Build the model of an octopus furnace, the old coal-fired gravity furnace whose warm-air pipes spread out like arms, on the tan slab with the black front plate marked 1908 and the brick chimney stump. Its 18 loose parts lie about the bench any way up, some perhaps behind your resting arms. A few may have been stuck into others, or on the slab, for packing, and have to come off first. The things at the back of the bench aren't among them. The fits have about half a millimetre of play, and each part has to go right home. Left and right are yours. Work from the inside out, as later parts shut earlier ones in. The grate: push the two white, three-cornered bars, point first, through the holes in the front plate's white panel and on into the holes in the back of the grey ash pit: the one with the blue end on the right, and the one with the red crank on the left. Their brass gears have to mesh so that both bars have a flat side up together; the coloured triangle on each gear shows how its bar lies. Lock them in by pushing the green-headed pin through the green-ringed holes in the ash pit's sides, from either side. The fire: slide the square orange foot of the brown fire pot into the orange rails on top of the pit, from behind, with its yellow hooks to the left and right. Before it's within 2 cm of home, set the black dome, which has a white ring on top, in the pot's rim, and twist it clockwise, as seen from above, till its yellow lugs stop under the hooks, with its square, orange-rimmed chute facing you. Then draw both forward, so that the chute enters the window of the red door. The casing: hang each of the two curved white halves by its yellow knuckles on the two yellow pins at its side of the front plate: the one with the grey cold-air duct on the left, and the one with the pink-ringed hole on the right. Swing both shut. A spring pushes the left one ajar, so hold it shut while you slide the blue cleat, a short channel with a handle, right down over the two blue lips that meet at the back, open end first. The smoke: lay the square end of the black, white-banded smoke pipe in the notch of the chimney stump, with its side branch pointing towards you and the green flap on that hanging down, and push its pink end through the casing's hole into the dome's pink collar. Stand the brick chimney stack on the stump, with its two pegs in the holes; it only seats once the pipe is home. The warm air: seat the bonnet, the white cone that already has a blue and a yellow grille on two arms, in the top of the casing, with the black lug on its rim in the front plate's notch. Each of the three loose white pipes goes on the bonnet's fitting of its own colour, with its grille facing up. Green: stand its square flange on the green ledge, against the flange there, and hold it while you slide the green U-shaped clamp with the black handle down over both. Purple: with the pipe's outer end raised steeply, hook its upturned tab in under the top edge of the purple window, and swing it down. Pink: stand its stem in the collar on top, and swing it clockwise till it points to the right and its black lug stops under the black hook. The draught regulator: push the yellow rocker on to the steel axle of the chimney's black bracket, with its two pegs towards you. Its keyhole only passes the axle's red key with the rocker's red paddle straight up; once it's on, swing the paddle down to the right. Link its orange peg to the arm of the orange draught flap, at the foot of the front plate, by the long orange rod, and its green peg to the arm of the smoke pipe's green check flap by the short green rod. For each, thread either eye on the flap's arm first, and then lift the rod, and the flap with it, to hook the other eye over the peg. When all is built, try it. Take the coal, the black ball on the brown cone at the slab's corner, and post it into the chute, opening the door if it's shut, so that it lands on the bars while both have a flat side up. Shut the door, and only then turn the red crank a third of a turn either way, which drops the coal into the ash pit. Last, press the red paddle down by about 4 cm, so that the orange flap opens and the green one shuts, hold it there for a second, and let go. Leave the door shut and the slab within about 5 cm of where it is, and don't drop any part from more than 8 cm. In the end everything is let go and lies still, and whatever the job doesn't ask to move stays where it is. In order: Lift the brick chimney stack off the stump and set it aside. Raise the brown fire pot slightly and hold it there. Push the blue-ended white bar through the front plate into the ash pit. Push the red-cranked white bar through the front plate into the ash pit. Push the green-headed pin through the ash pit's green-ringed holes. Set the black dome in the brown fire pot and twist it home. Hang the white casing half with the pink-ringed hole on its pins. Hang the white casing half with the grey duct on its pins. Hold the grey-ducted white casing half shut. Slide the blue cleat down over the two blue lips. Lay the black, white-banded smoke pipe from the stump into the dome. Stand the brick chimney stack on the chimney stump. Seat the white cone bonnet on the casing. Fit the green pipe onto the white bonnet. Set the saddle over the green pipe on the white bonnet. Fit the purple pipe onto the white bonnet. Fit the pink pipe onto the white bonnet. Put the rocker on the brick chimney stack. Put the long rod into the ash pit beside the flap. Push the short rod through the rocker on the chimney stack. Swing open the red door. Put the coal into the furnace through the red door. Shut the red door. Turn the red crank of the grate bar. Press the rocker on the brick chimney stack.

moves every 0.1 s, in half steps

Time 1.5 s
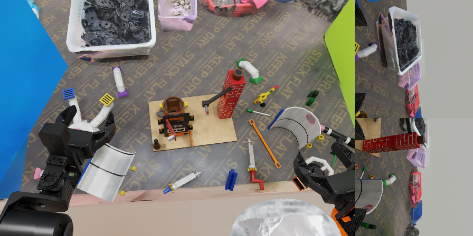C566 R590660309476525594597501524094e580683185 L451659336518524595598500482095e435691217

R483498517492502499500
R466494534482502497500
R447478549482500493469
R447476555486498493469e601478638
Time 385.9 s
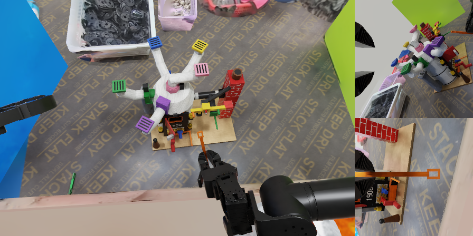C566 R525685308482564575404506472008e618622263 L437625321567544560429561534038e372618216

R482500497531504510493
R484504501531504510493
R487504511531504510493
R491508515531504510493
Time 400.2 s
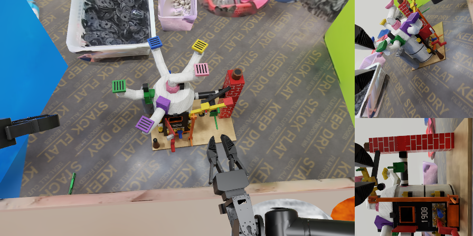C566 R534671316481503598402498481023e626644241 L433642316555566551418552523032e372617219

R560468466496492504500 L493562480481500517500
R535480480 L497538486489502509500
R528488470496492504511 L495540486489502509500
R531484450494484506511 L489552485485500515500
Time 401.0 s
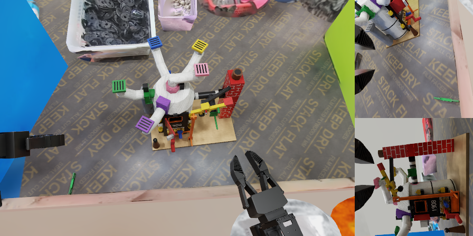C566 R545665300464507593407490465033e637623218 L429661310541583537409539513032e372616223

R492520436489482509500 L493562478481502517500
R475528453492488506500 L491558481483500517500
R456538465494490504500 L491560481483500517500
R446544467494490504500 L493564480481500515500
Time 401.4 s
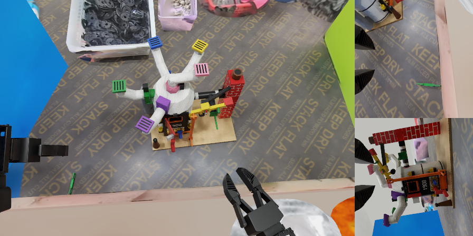C566 R538670291455509589411484457034e637624216 L427673307530592527405528509032e373615228

R469530480496496502500 L497540486487500509500
R490514493 L491544487487500511500
R500504500 L487558483483500517500
L489562481483500517500
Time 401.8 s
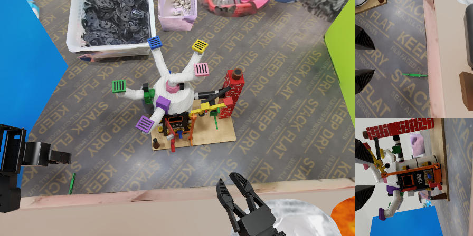C566 R536672289454510588412483456034e636628219 L425683304520596517402520507032e374615233

L491560479481500517500
L489562481481500517500
L491558481483500515500
L491536489491498511500
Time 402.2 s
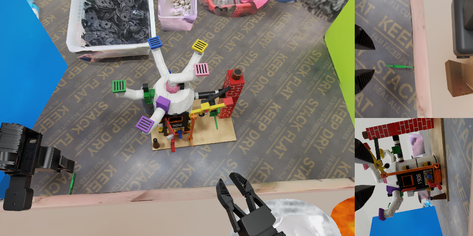C566 R536672289454510588412483456034e636628219 L423694300510599506401509505032e376614239

L493528490491500509500
L495530490491500509500e509490521
L495530490491500509500
L494522492494500506500
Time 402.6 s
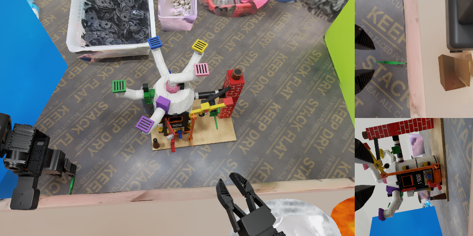C566 R536673289454510588412483456034e636628219 L422699298504600501400504504032e377614242

L494518496494500506500
L496516494494500504500
L498514496496500504500
L498514496496498504500
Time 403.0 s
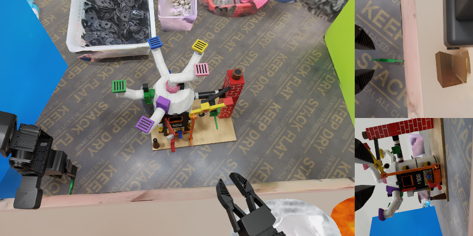C566 R536673289454510588412483456034e636628219 L421702298501600498400501504032e378614244

L498514496
L498512494496500502500
L498508496
L498504498
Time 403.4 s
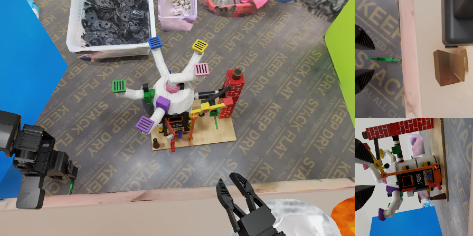C566 R536673289454510588412483456034e636628219 L421704297500600496400500504032e379614245

hold
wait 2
L500512498500502502500
L502522498502502502500
L504530496502504502500
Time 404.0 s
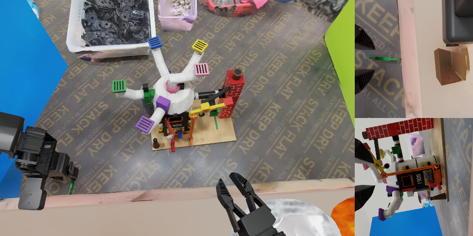C566 R536673289454510588412483456034e636628219 L421706297499600497400499505032e379614246

L504530496
L504528496502502502500
L504516496
L504514496
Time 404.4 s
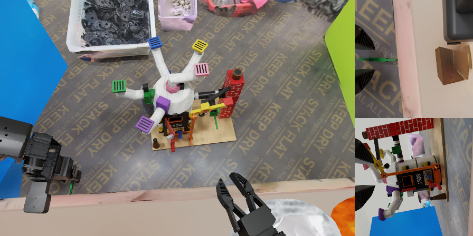C566 R536673289454510588412483456034e636628219 L421711296498600498400498506032e379616246

L500514500
L500516498
L500516500
L500516500
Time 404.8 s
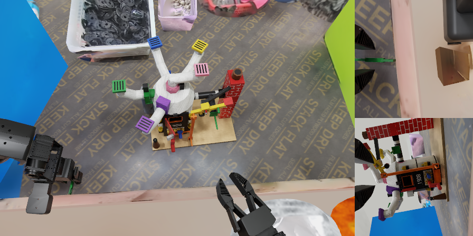C566 R536673289454510588412483456034e636628219 L421714296498600498400498506032e379616247

L500514500
L500508500500500500468
L500504500500500500468
L500500500500500500477
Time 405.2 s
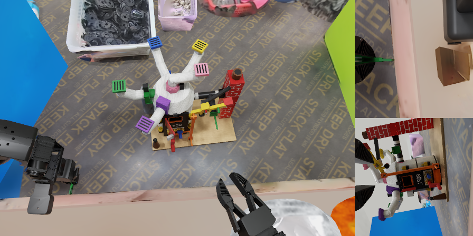C566 R536673289454510588412483456034e636628219 L421715296498600498400498506006e379616247

L500500500500500500495
L500500500500500500494
L500500502500500500494
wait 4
R498500504 L504476500502502498494
R495500510 L510452499506504496494
R497500508 L532444504517510489494
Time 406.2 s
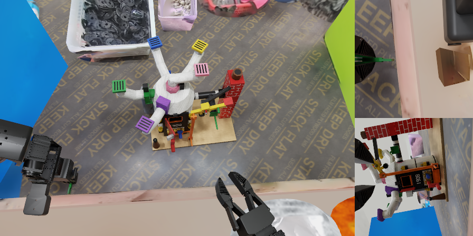C566 R535673290454511588412482456034e636628220 L423710296500600501400500508006e378616244

R498498504 L553450507525516482494
L566460506525516480494
L571466508523514483494
L558474504517512487494
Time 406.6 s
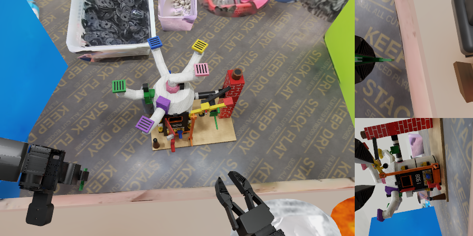C566 R535673290454511588412483456034e636629220 L435703297513598516402510519006e375616237

L558474504517512489494
L565472506519512487494
L568472504517514487494
L566472504517514487494
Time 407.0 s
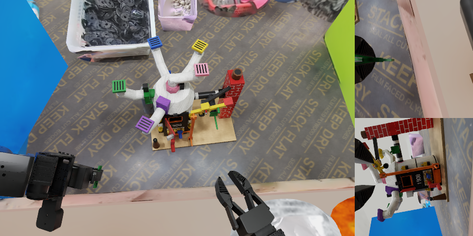C566 R535673290454510588412483456034e636629220 L448698298523594526406515529006e375616236

L570470504519514487494
L568472502519512487494
L568472500517512487494
L570472500517512487494
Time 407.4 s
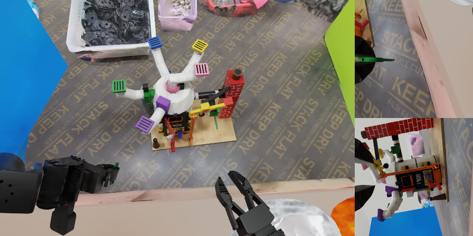C566 R535673290454510588412483456034e636629220 L461692299534587536410520539006e375616236

L568472502517514487494
L568474500517514487494
L570472502519512487494
L570474498517512487494
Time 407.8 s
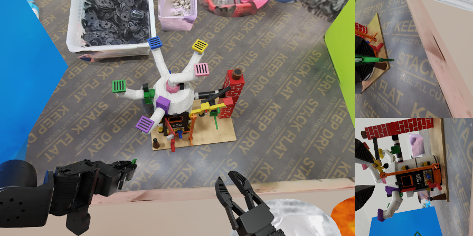C566 R535673290454510588412483456034e636629220 L475687300545578543416522549006e376616239

L570474498517514485494
L570472500519514485494
L566474498517514487494e512488529
L568476496515514487494e516488537
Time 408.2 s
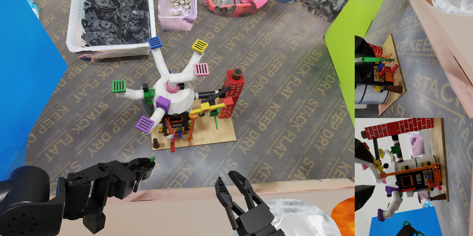C566 R535673290454510588412483456034e636629220 L489682301557567548423523560006e378616244

L568474500517512487494
L568474498517512487494
L568478496515514487494
L570476496517514487494
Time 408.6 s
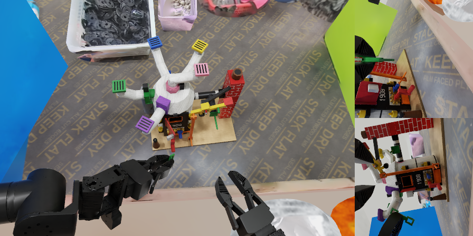C566 R535673290454510588412483456034e636629220 L502676301567555550431522569006e382616252

L566476500517512487494
L564474500515512487494
L566474502517512487494
L566474502517512487494
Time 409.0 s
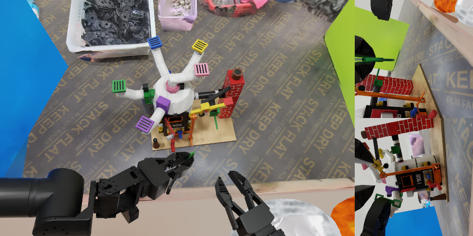C566 R535673290454510588412483456034e636629220 L516671301576542550439518577006e388618261

L558478502515512487494
L548480503515510487494
L540484501513508489494e526504528
L534488500510508493494e524500525
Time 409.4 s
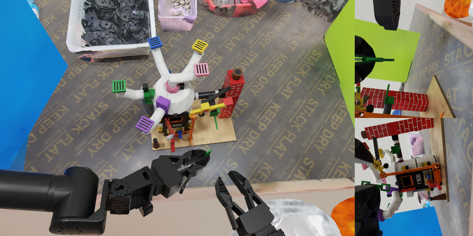C566 R535673290454510588412483456034e636629220 L525667302582530548446515583006e393620267

L520494501506504498494
L516492503506504494494
L518490501507506492494
L514494503508506494494
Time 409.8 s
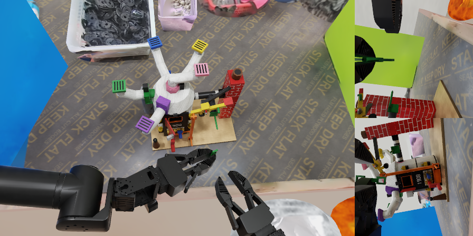C566 R535673290454510588412483456034e636629220 L529666302585525546450513586006e395622269

L512494501508504496494
L512494501508502496494
L512494499506504496494
L512496501506504496494
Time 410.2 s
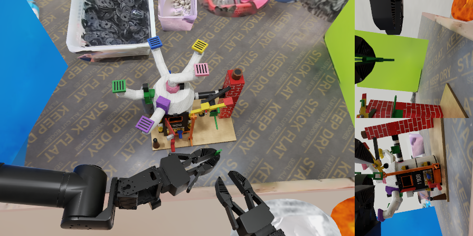C566 R535673290454510588412483456034e636629220 L531665302587520544453510588006e397623270

L510496501504504496494
L506498500
hold
hold
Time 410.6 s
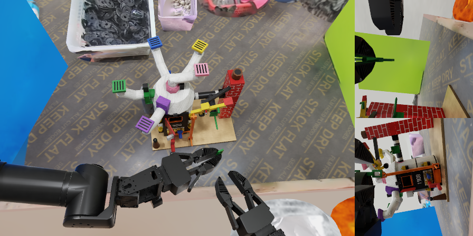C566 R535673290454510588412483456034e636629220 L532664302588519543454510588006e397624270

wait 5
R497500510
R493500518
R488500529
R486502531
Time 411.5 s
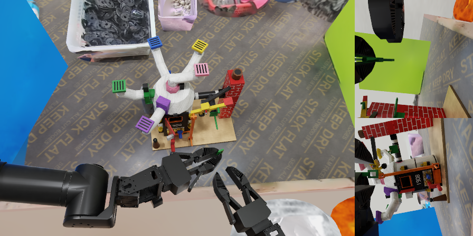C566 R533673294454511588412482456034e635631222 L532664302588518543454510588006e397624271

R488500529
R495500518
R495500514
R493502514
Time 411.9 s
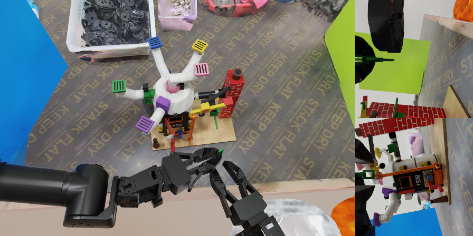C566 R532674298454510588412482456034e634633225 L532664302588518543455510589006e397624271

R493500514
R497500514
R497500514
R495500512
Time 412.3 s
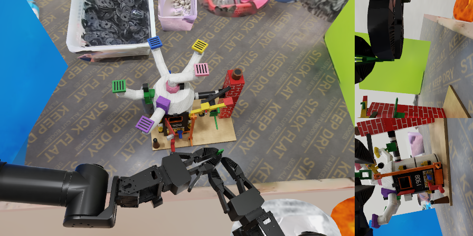C566 R531674300454510588412482456034e634634227 L532664302588518543455510589006e397624271

R495500512
R497500508
R498500504500500498466
R500500502500500498466
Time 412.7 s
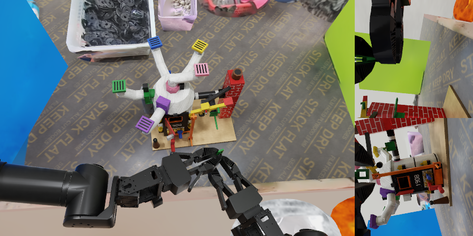C566 R530674301454511588412483456020e633634228 L532664302588518543455510589006e397624271

R500498502502500500475
R500498502502498500485
R500498502500498500485
R500498500500500500485
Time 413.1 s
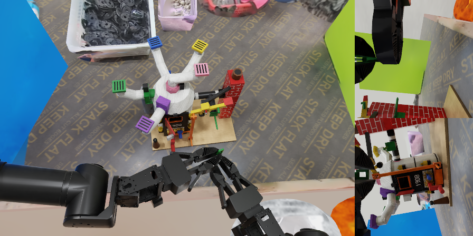C566 R530674301454511588412483456015e633634228 L532664302588518543454510588006e397624271

hold
hold
hold
hold
L500502498500500500514
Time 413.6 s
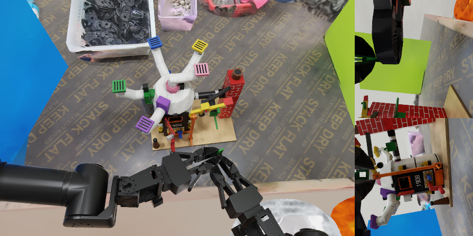C566 R530674301454510588412483456015e633634228 L532664302588518543454510588007e397624271

L500502498500500500514
L500502498500500500512
L500498502502498500505
hold
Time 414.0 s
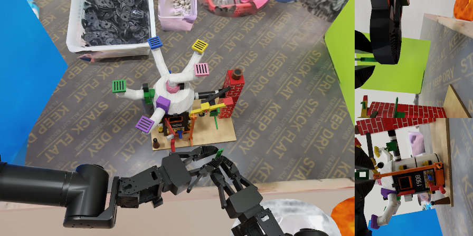C566 R530673301454510588412483456015e633634228 L532664302588518544454509588019e397624270

hold
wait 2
L486496495
L473494488
L467494486
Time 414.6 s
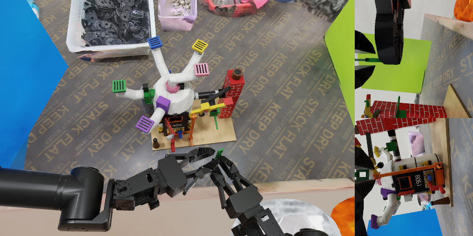C566 R530674301454510588412483456015e633634228 L530663301588518544454509588019e395624268

L469494486
L473496490
L479498491
L484498493
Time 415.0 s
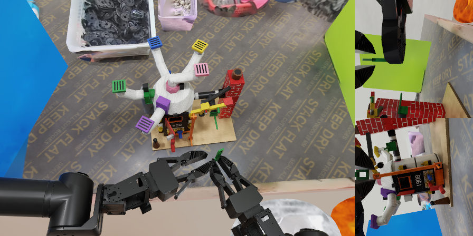C566 R530674301454510588412483456015e633634228 L525663298588518544454509588019e390623263

L486498493
L486498495
L486498495
L486498495
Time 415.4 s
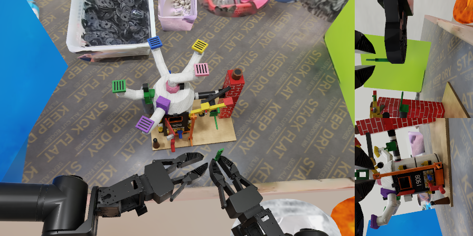C566 R530674301454510588412483456015e633634228 L522662297588518544454509588019e388622260

L492498497
hold
hold
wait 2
R520490501 L492506506492498495500
